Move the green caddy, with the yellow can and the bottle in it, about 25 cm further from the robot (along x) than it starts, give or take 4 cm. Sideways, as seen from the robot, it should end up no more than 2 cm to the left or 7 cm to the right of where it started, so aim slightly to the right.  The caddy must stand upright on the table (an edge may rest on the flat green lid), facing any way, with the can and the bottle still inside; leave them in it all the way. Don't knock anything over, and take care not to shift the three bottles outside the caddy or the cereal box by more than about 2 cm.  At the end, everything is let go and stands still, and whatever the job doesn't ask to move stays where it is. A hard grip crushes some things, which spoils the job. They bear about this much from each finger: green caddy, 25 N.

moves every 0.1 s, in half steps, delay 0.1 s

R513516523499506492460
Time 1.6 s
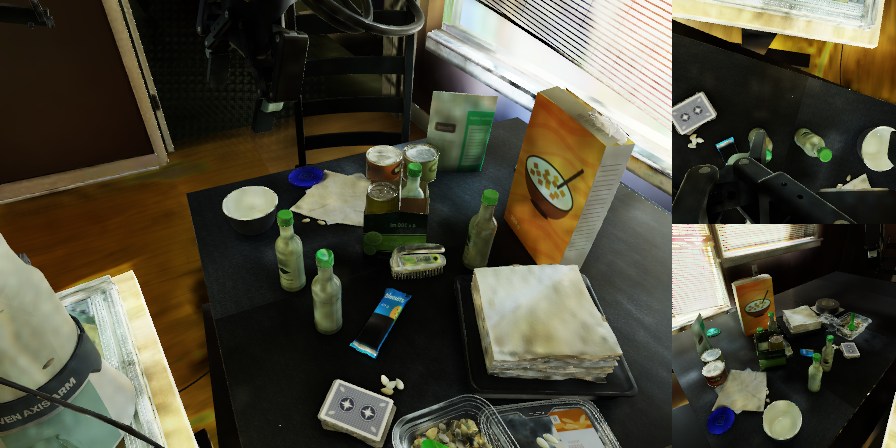C541 R476561356470596499440482578088e394482294

R526534543497514486460
R526534543497514486460
R530542555496518484460
R536546563496520480460
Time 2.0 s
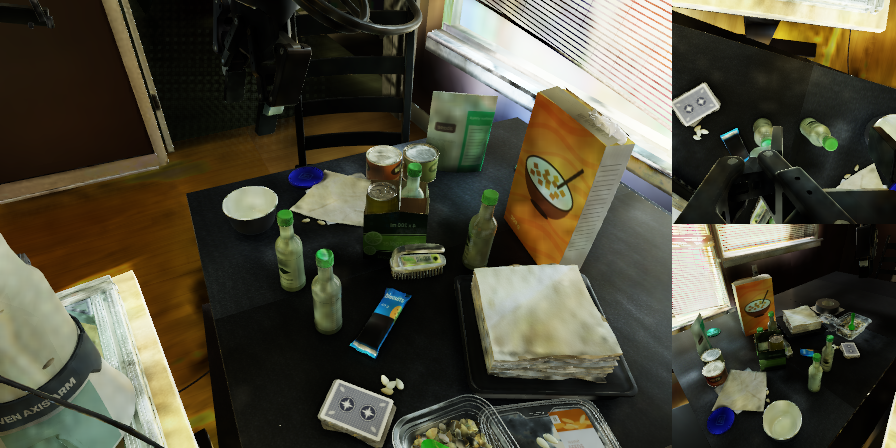C541 R478564360475597499442486580060e395481296

R538548567498522479467
R539552571497524477477
R542554572497524477487
R541552570497524477500
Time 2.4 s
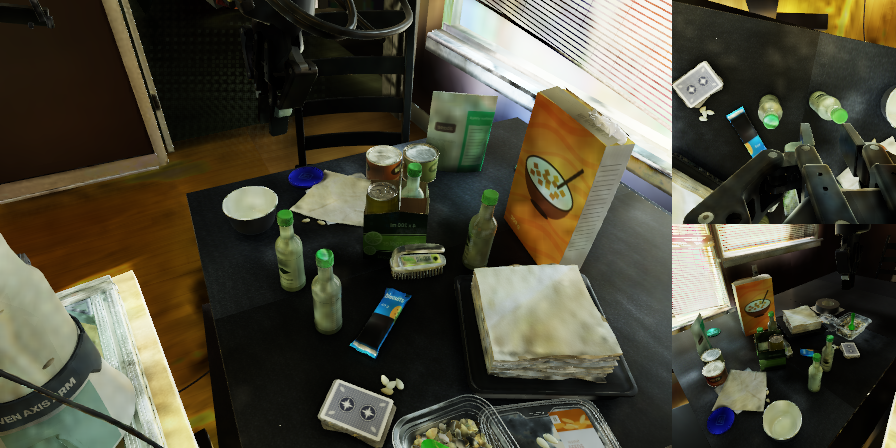C541 R484571369486599498448494585024e399479300

R543552569497524477500
R546554568497524475500
R548552561497524475500
R551552562495524476500
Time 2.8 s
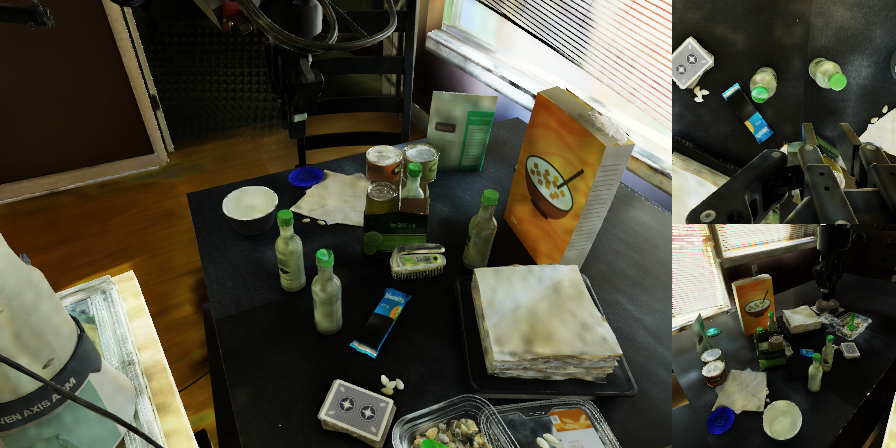C541 R488579380496600498458500591022e403477306

R553554563494524474500
R552550561495524476500
R553550567495524476500
R557550572497524475500
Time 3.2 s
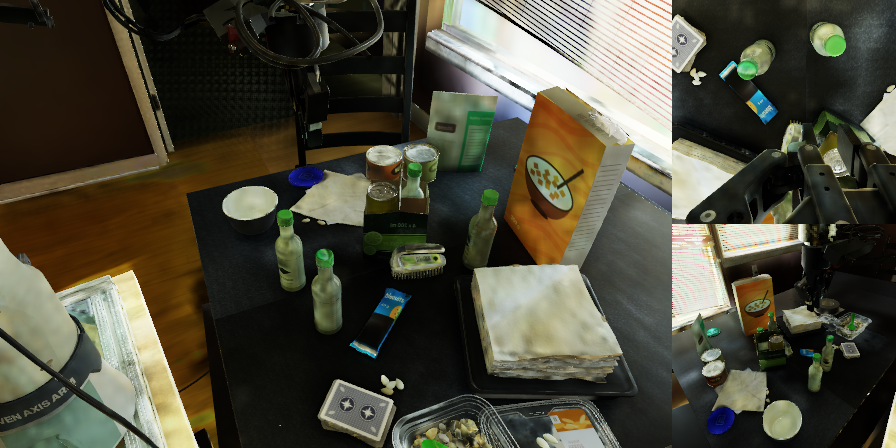C541 R494587388508600495468507595022e410476313

R555546573497522477500
R556548575497522477500
R557550578497524477500
R555548577500522478500
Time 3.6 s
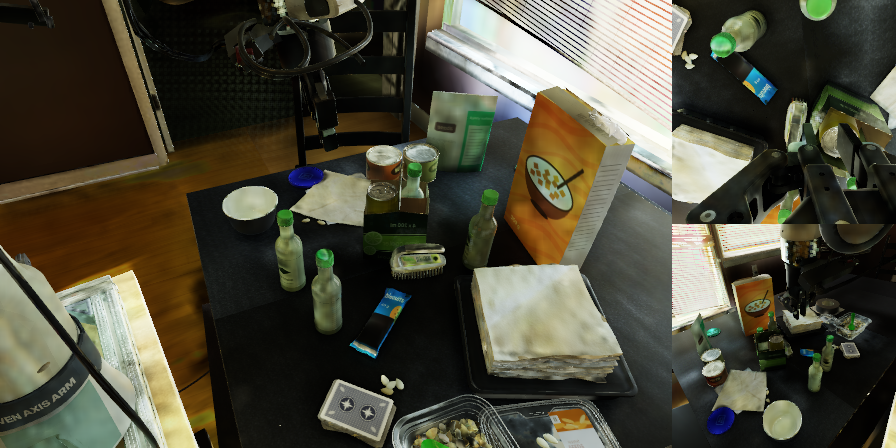C541 R500594397519598491480513597022e419476322

R554550582500524478500
R555552584500524478500
R554550582501522480500
R552554582501524480500
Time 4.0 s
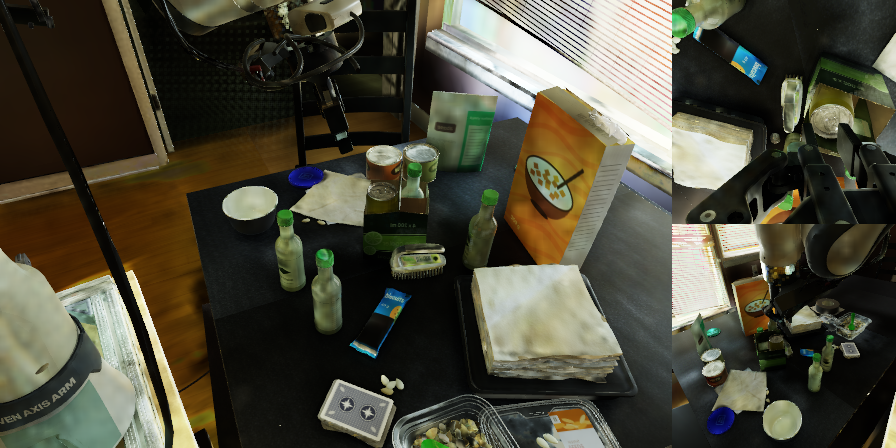C541 R506601407530594486492517598022e432478330

R552554582498524479500
R548550578496524480500
R546546572496522480500
R545540564495520483500
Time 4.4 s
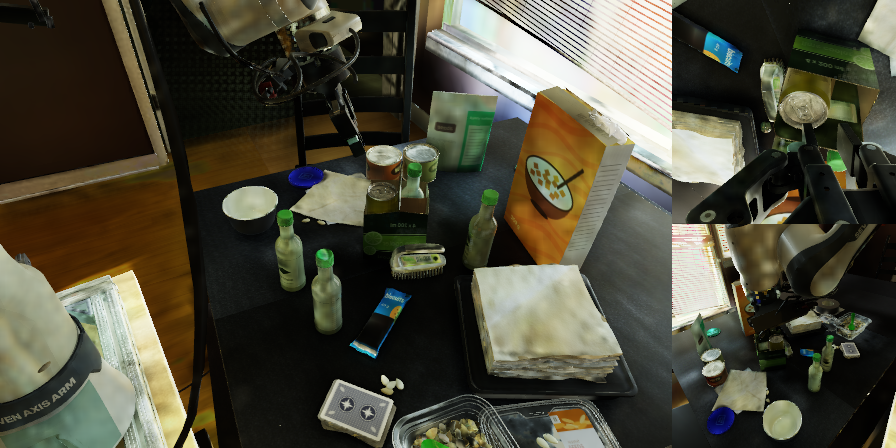C541 R512609417538591483503517598022e445483339

R542532552495518483500
R538524545496516484500
R530514531497512488500
R526508526498510490500
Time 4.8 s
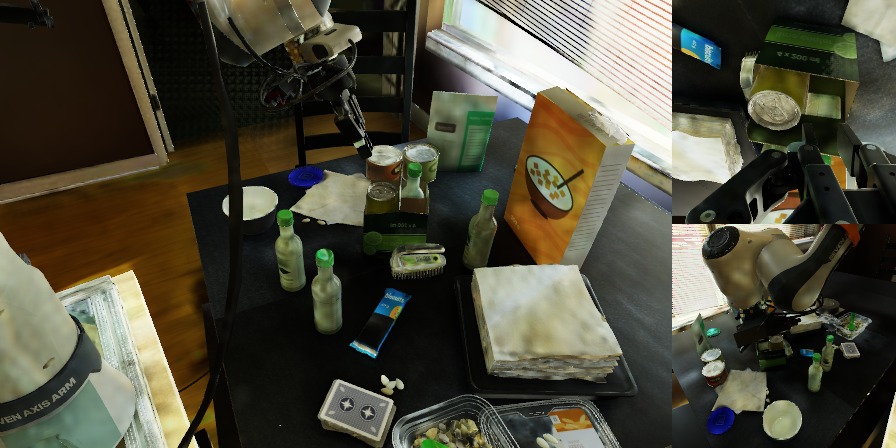C541 R516615424542588479512518598022e452489346

R525504520498508490500
R525504518496508489500
R522504517496508491500
R520506518496508491500
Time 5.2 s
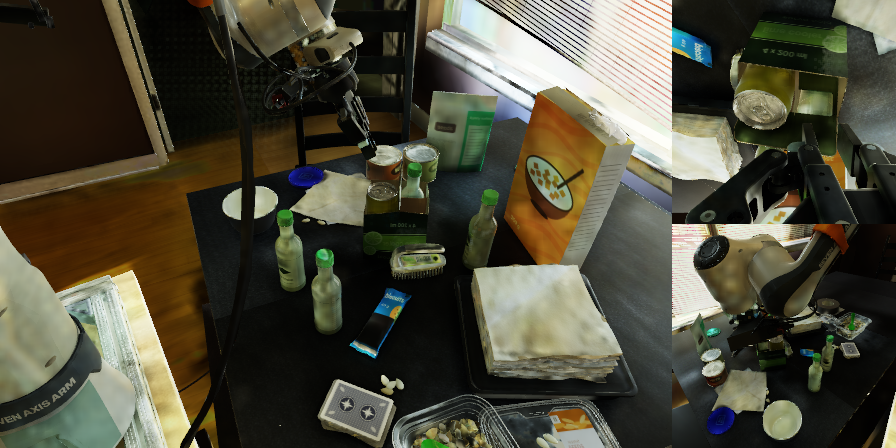C541 R518617427544587477515518597022e455492350

R520506518496508491500
R519504516496506491500
R516502513497506493500
R514498507497504493500
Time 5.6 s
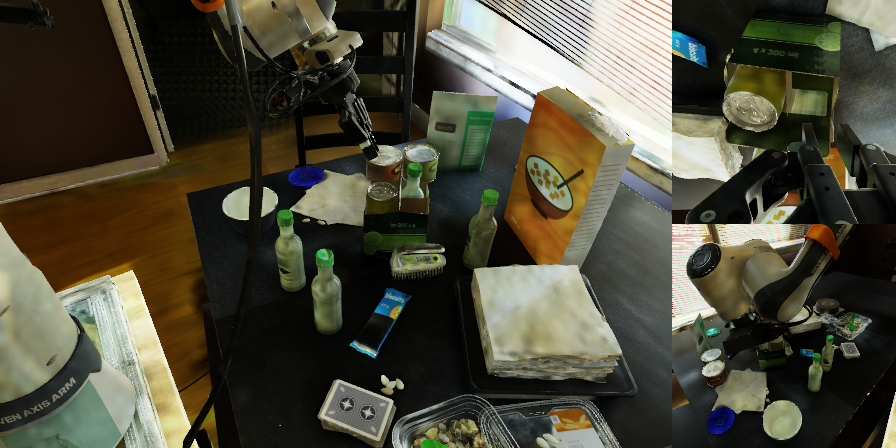C541 R519618429545586475518518597022e456494352

R512494504498504494500
R513492501498502494500
R513492501498502494500
R512492502498502494500
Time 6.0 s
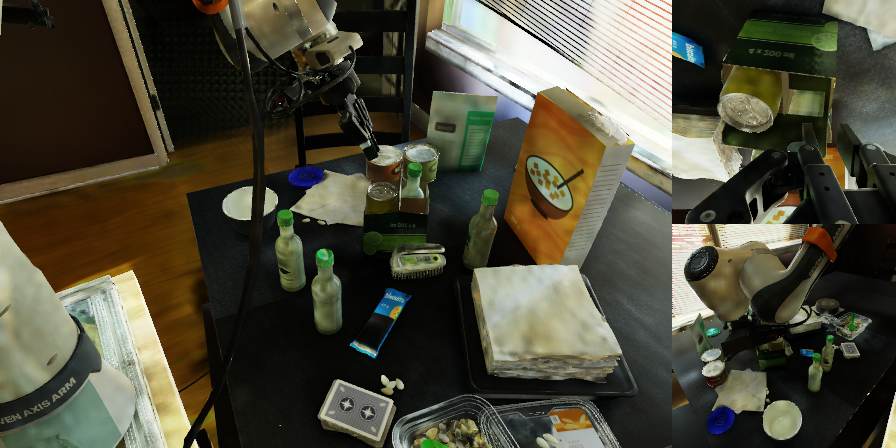C541 R519619429546585475519518597022e456495353

R509494501
R505498502
hold
hold
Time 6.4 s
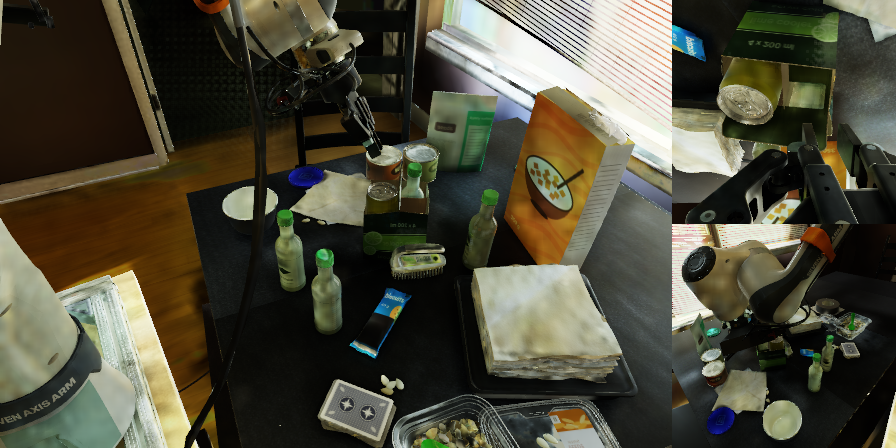C541 R520618430547584474520519596022e456495354

hold
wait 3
R502510499
R506522500500498500500
R512538502500496500500
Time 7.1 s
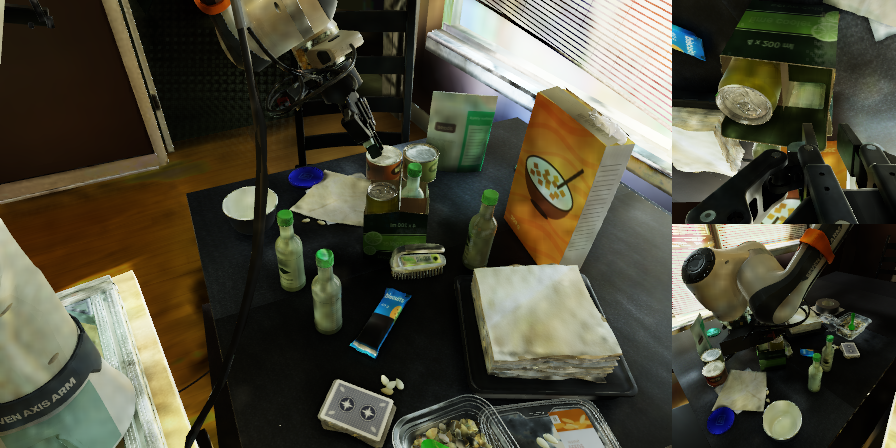C541 R521618429547584474520519596022e457496354

R516552502503494501500
R520564507503494501500
R521570509505494502500
R515554511505496502500
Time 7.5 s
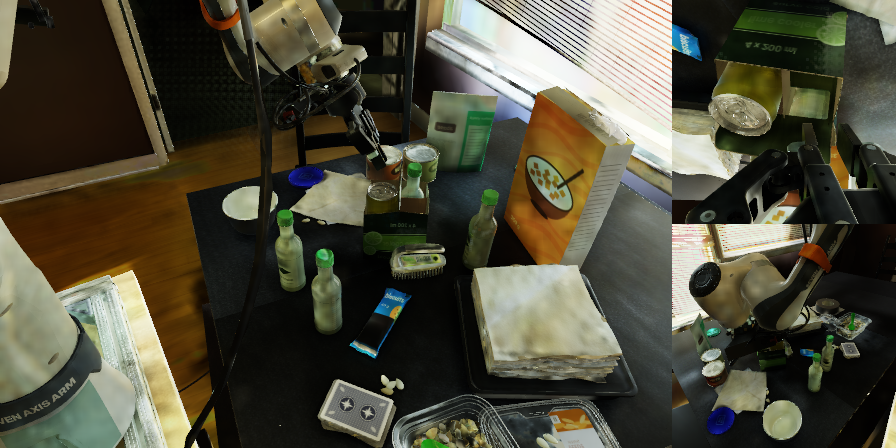C541 R523625428549583473518521596022e459499356

R514550514506496504500
R512542514505498502500
R512538514507498501500
R508530514507498501500
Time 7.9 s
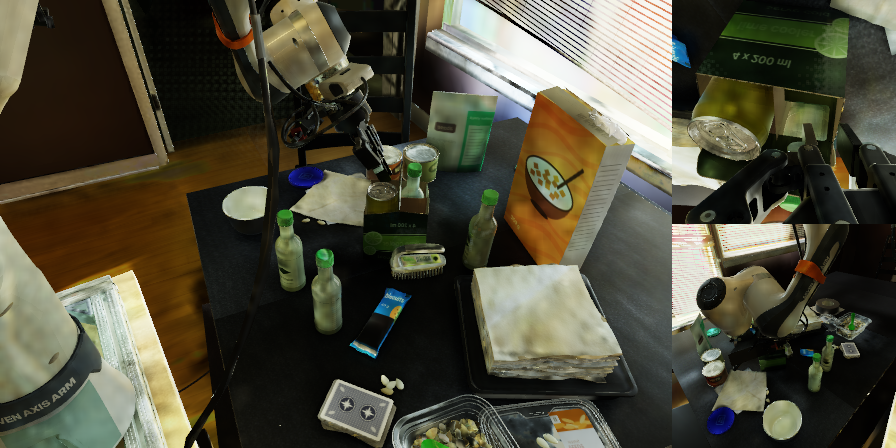C541 R526632428548583473518521596022e462502358

R507526512507496501500
R504524511505496502500
R506522510505498502500
R504524511505498502500
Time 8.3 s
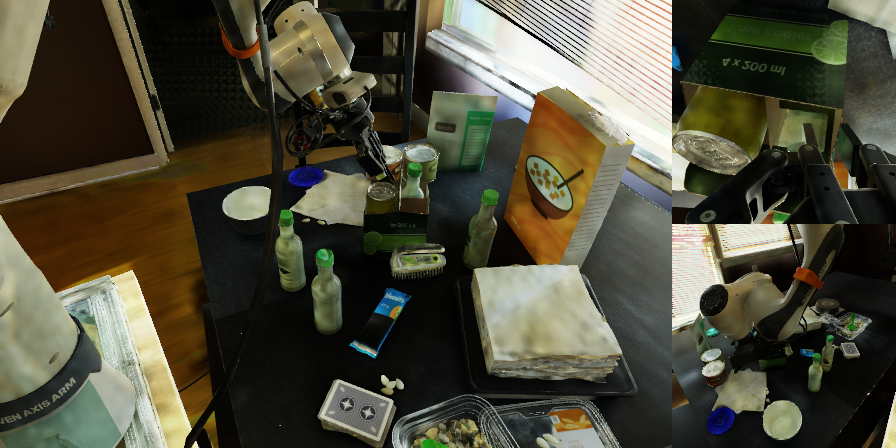C541 R527635428549583473518521596022e463505359

R505524513507498501500
R505524513507498501500
R503520512508498503500
R502514510506498504500
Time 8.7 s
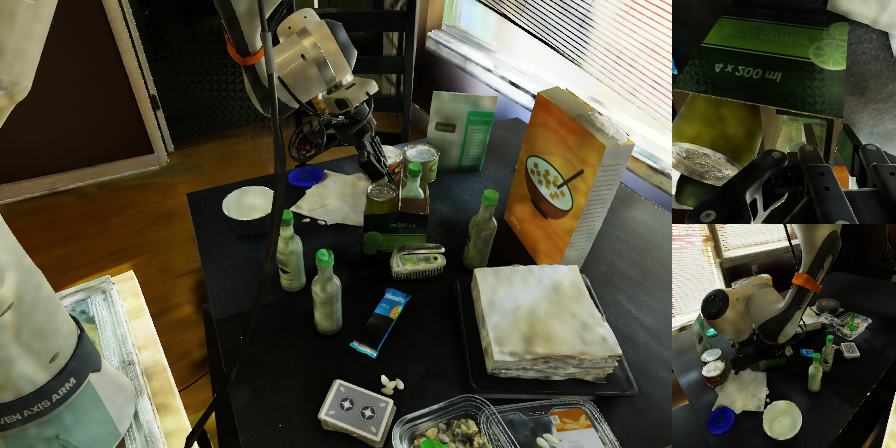C541 R528638428549583473518521596022e464506360

R500508511506498504500
R498506512505496502500
R497504510505496502500
R497504510505496502500
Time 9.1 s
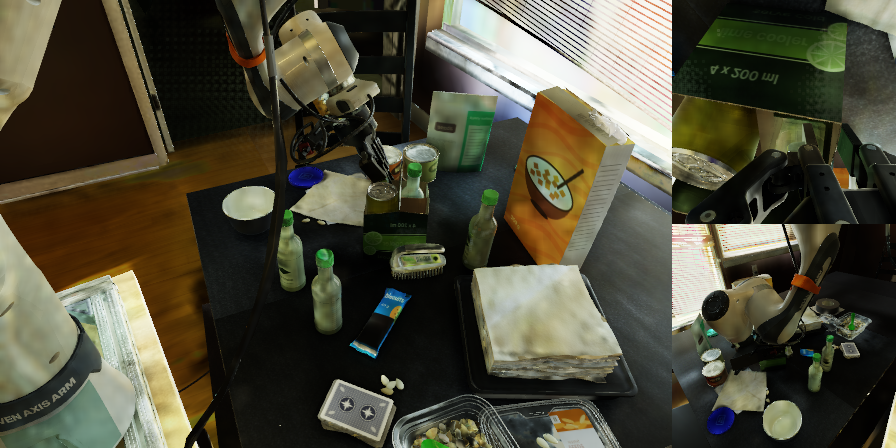C541 R528639428549583473518520596022e465507361

R499504507
R499504503
hold
hold
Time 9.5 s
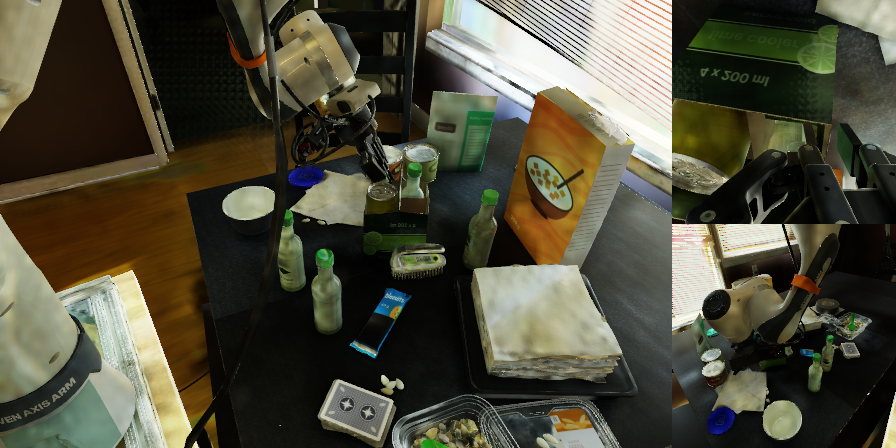C541 R528639429548584476517518597022e465507361

R497500497
R497498497
R497498497
R499498496
R499496498
R499496498
R499496498
R499496498
R499496498
R499496498
R499496498
R499496498
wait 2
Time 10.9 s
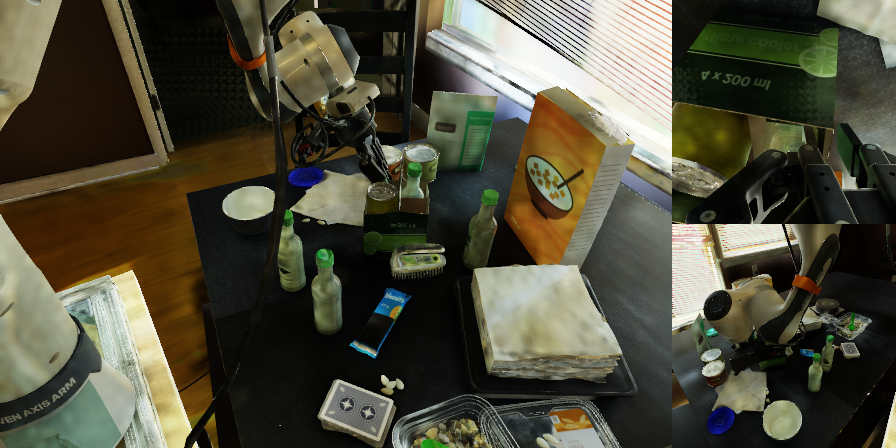C541 R528639429548584476516519597022e465507361

hold
hold
R500500500500500500485
R500500500498500501485
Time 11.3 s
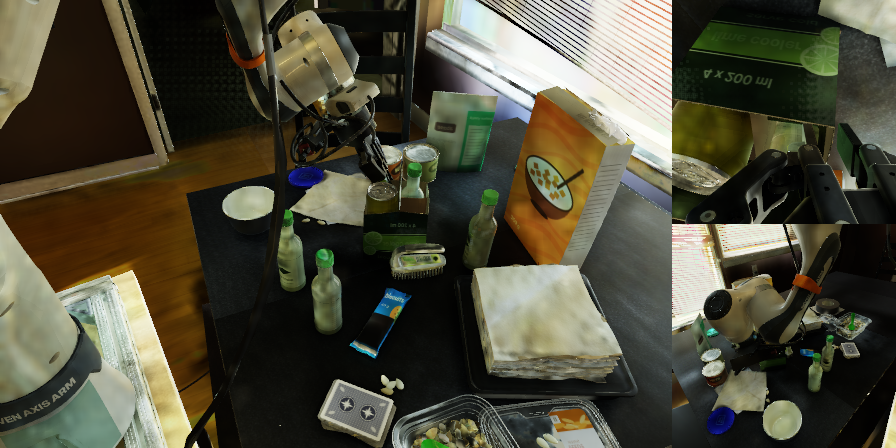C541 R528639429548584476516519597021e464507361

R500500500498500501488
R500500500496502501500
hold
R502498499493502503500
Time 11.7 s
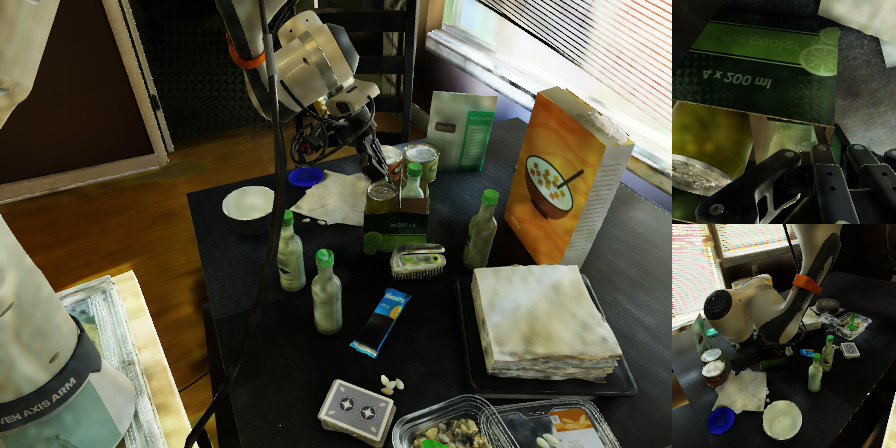C541 R528639429548584476516519597008e464507361

R502492499492502501500
R502486499492502501500
R503468503494502500500
R507452506496504500500
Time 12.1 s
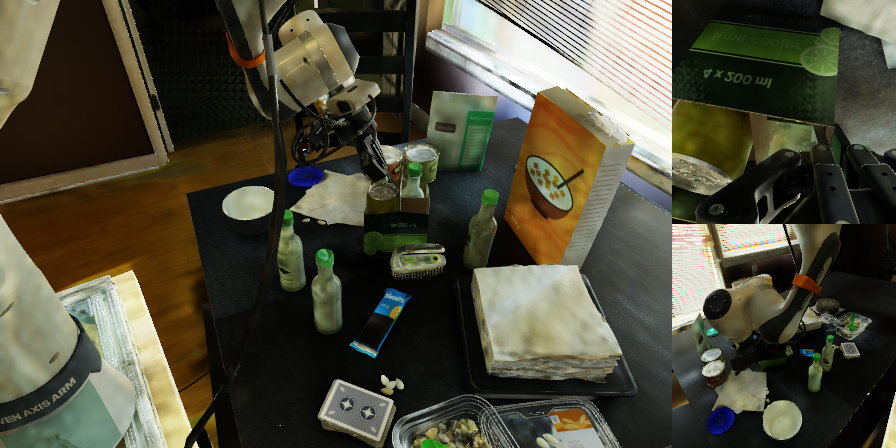C541 R528639429548584475515520597008e464507360

R515426516
R522404523
R521414520
R514432514
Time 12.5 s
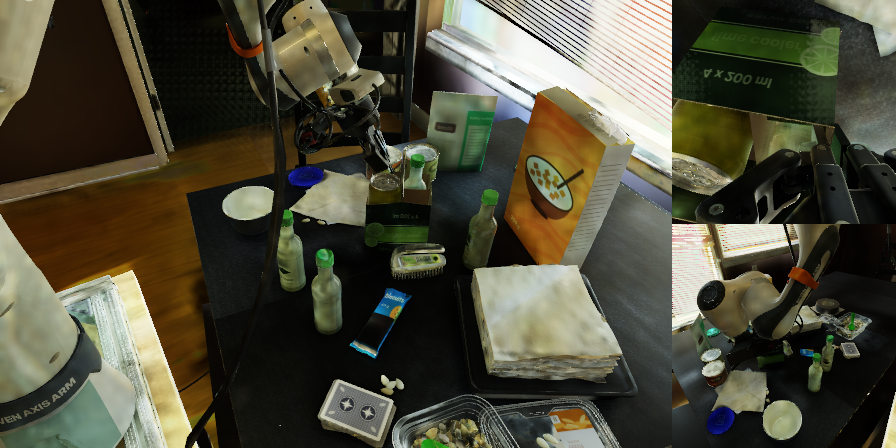C541 R529634431547585475515520597008e464505360

R508458503
R504472499
R503478497
R503478497
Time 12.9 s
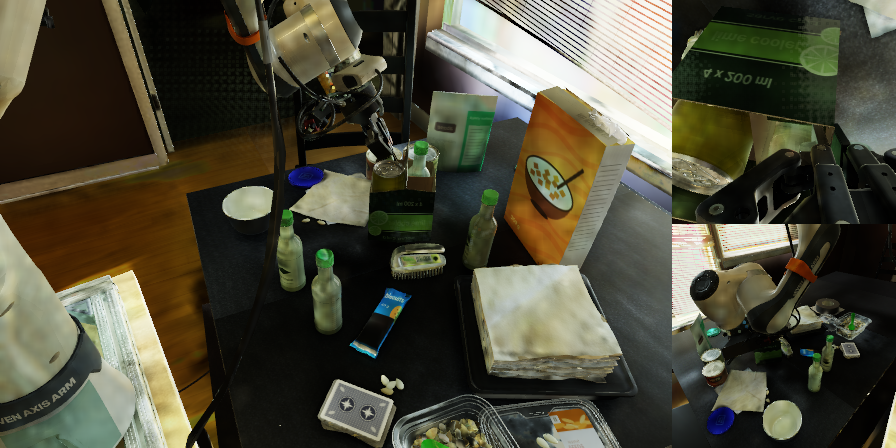C541 R530629432547584475515520597008e463504359

R503478501
R503482503
R503488501
R502494499
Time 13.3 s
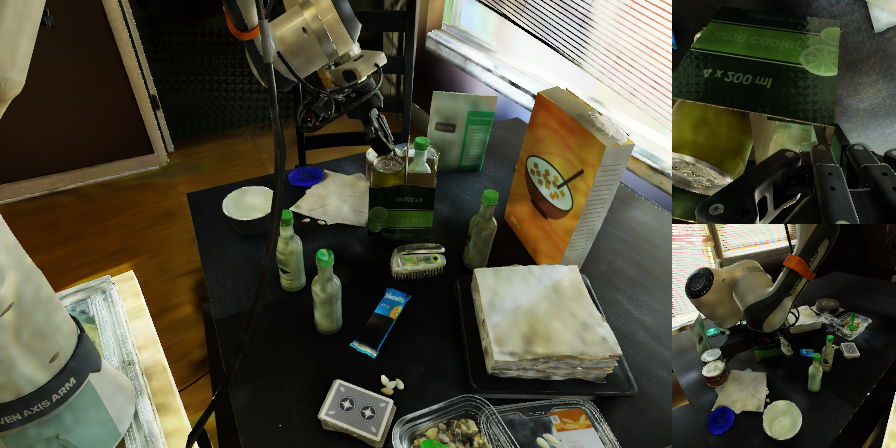C541 R531627432548584473516521596008e462504359

hold
hold
hold
R503500507502492499500
R506500515503486497500
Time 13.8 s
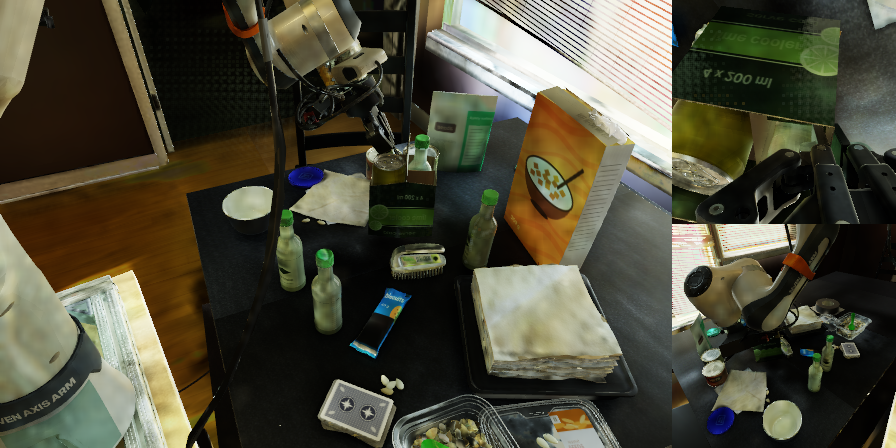C541 R531626432548584473516522596008e462504359

R510496526503478497500
R517494536505470496500
R522492543506464498500
R526490548506458498500
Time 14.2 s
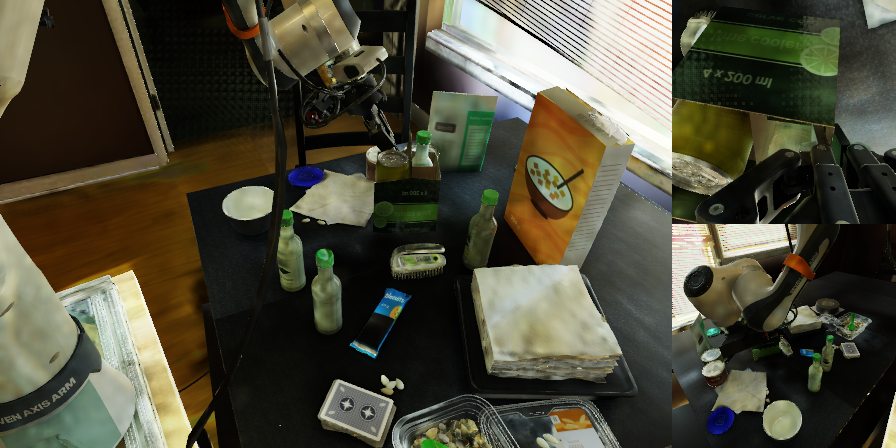C541 R531626435550583477508522597008e462503359

R531490546506456498500
R536490546506454498500
R549490547506456498500
R561492549504460500500
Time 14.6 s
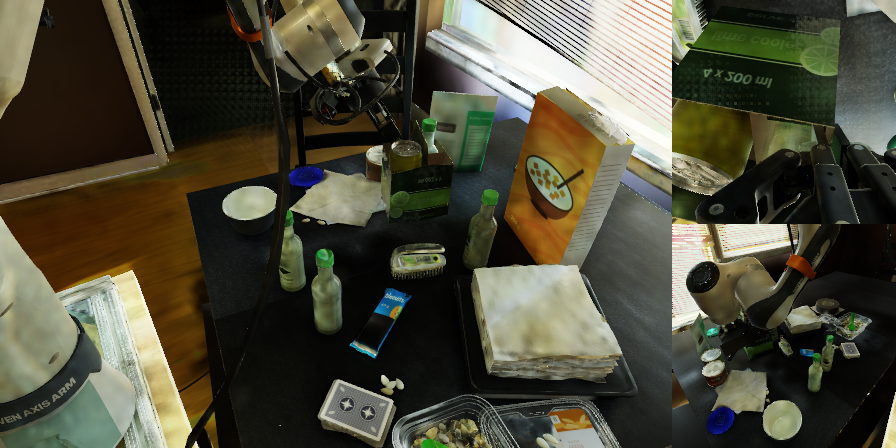C541 R535624441554583487489522597008e463504358

R575494554504468500500
R589500561506474498500
R584510559506480500500
R587518562506486500500
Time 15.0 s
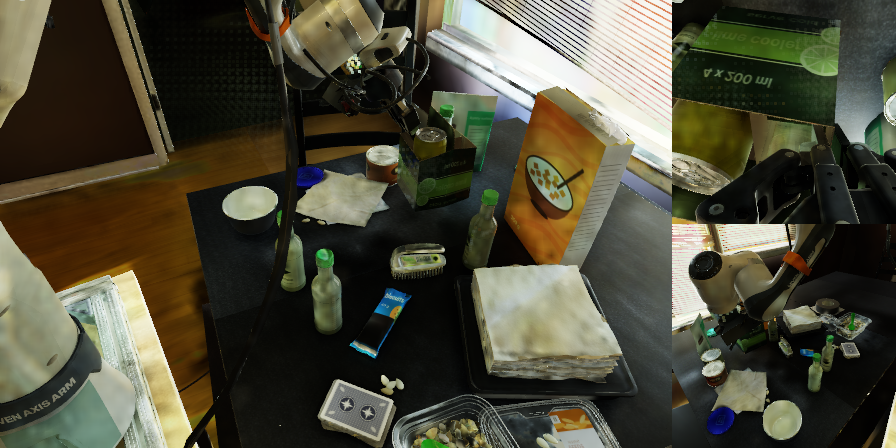C541 R544620446555583494476523594008e466505358

R591524565507490501500
R590524563507492501500
R594526563507494501500
R599528564506496500500
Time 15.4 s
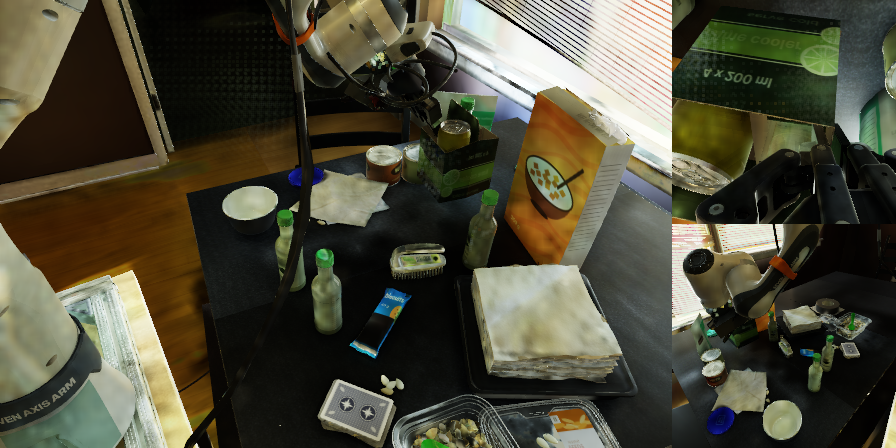C541 R555620452555583497472522593008e470512360

R581526552
R571540543
R560554536
R544568530
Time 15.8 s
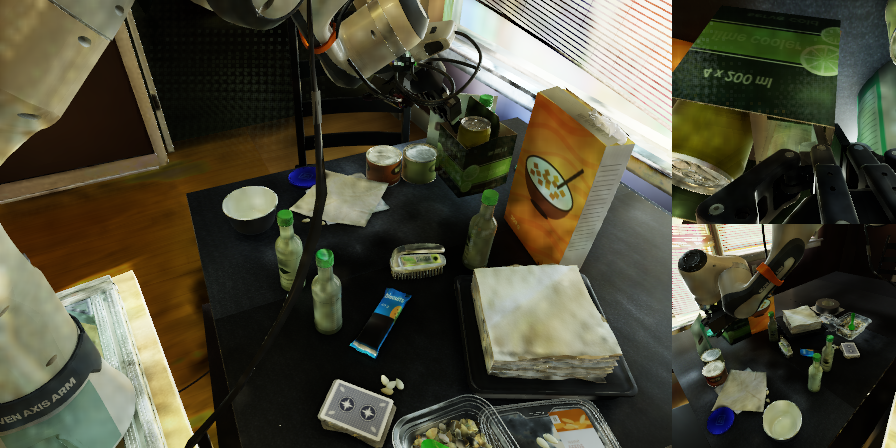C541 R565622457555584499470521593008e474522364

R531574524
R521566520
R517556517
R517546517
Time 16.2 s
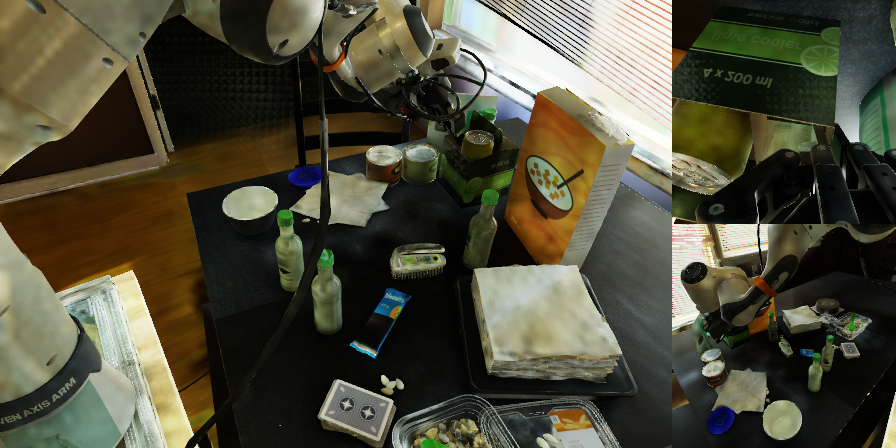C541 R568630459554584498470521593008e476529366

R517538515
R517534515
R516534513505500496500
R514534514507500497500
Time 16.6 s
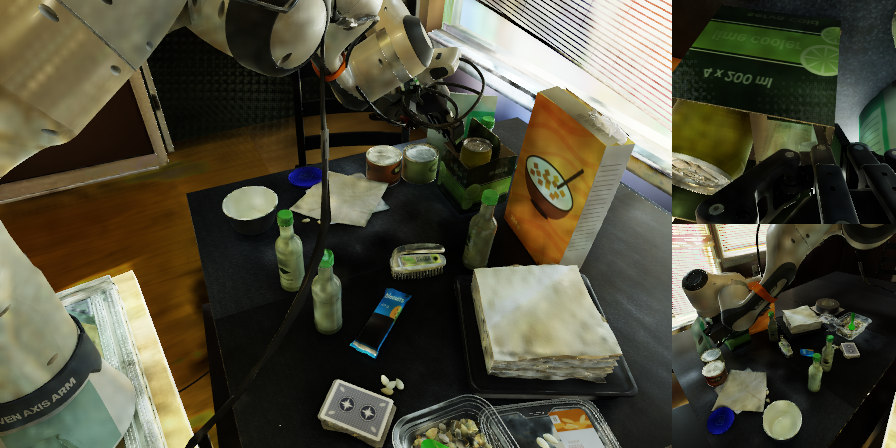C541 R568634459554584497471522593008e477533367

R514534514507500497500
R514534514509498496500
R514528514509498496500
R515522516509498496500
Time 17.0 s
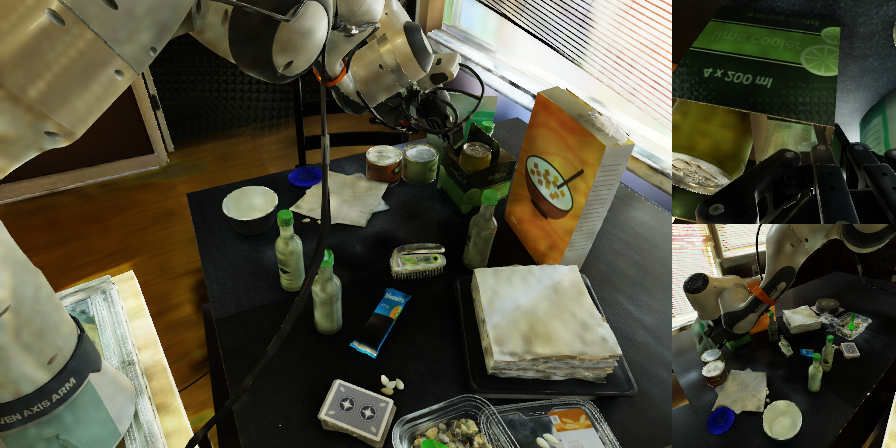C541 R568637459553585497470522593008e477534368

R514518514509500496500
R513516516509500496500
R512516514509500496500
R512516514509500496500
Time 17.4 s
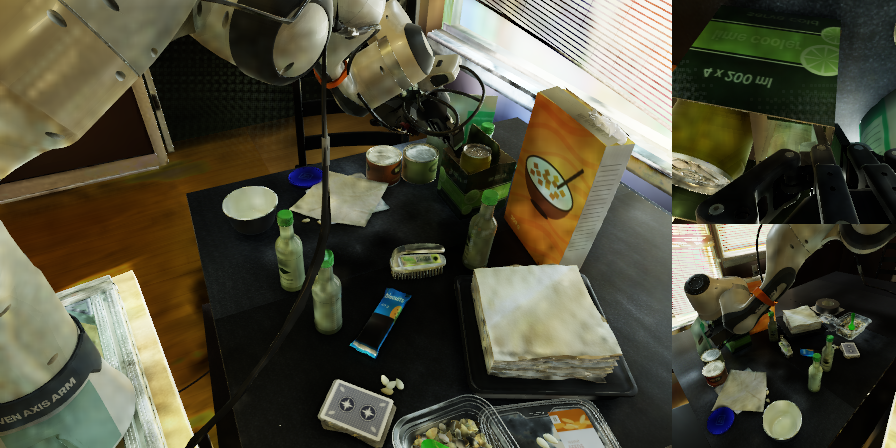C541 R568638459553585498470521593008e477535368

R511516511507500497500
R507512508
R504506505
R503506501
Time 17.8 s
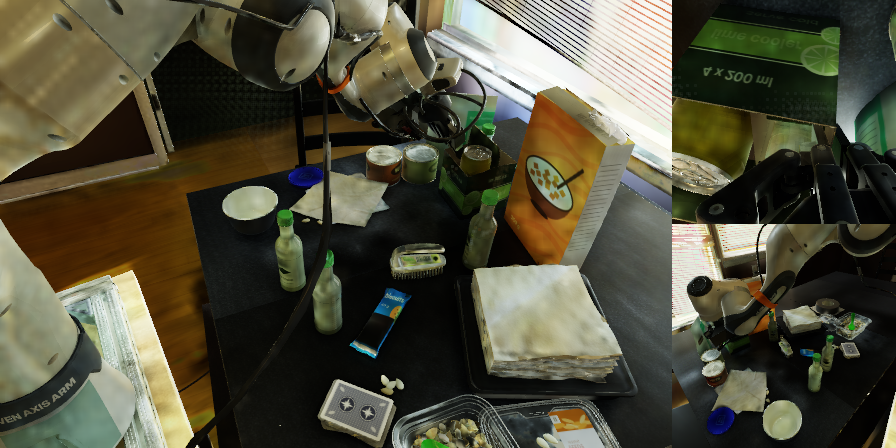C541 R569639461554584501470518594008e478536368

R502506499
R499506498
R499506498
R499506498
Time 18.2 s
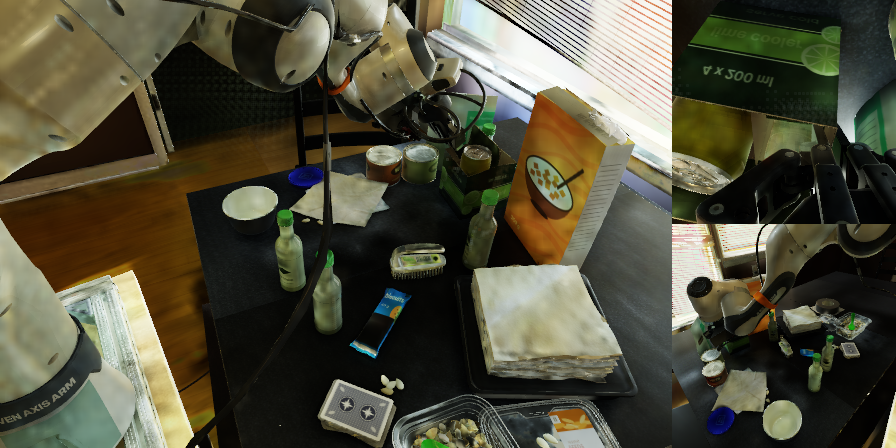C541 R570639461555584501470518594008e478537368

R499506498
R499506498
R499506498
R499506498
R499506498
R499506498
R499506498
R499504498
R499504498
R499504498
R499504498
R499506498500500500515
R499506498503500501515
R499504498503500501512
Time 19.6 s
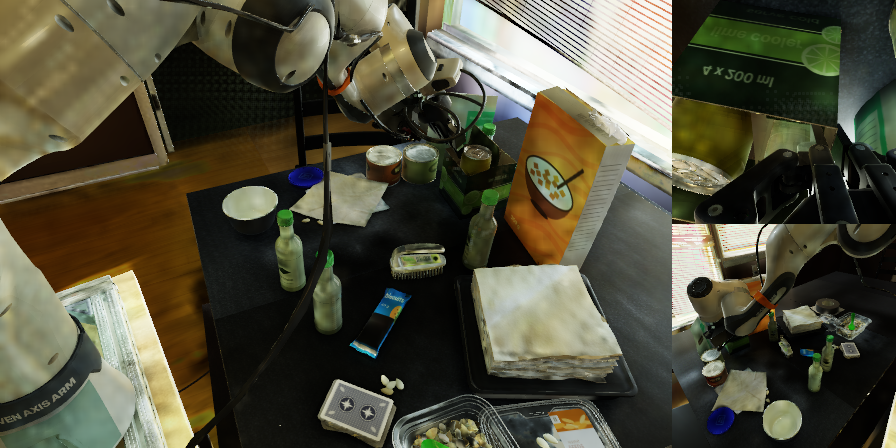C541 R570639461555584501470518594015e478537368

hold
R492480501
R487466501
R477446496
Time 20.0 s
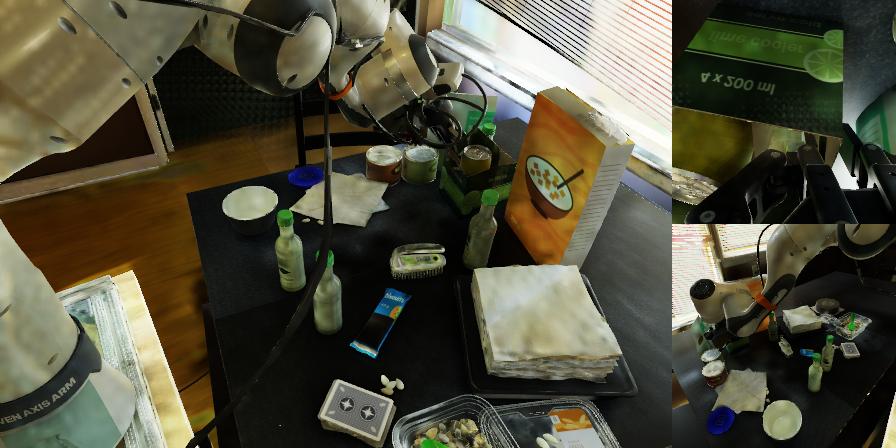C541 R570641461555584502470517594023e478537368

R469428493
R455412486501500504500
R445402477
R436400465
